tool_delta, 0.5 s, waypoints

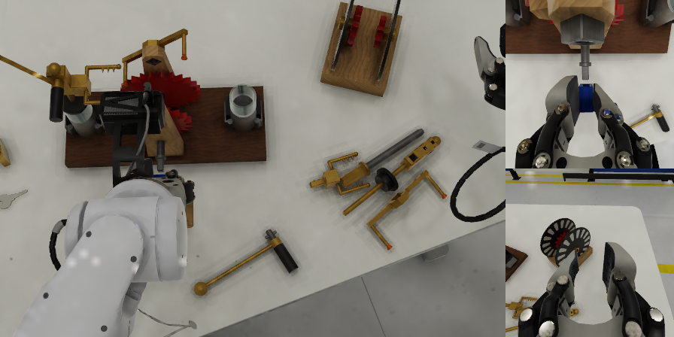R 271 721 390, -42 22 88, 90 0 43, 30. L -114 845 263, -1 86 50, 100 -1 4, 17. Camera 925, 0 95 31, 100 0 0

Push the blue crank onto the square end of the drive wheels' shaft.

R500500500 L505500503500500499483
